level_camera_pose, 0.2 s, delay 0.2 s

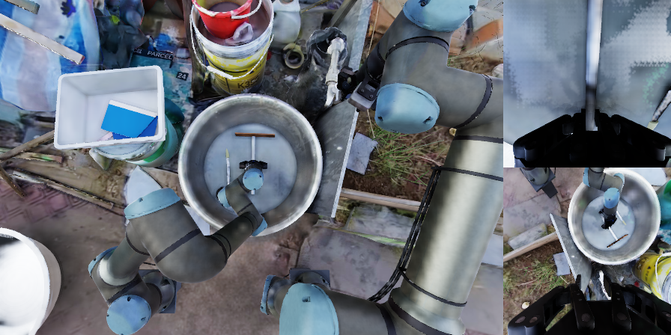R 266 561 287, 5 100 7, -82 0 57, 46. L 8 1120 244, 0 91 42, -100 0 1, 18. Camera 1202, 0 98 19, 100 0 0
R567640322505600507418500557046 L502780311500591542400500501018

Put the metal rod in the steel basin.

R567640322505600507418500557045 L502780311500590543400500501040
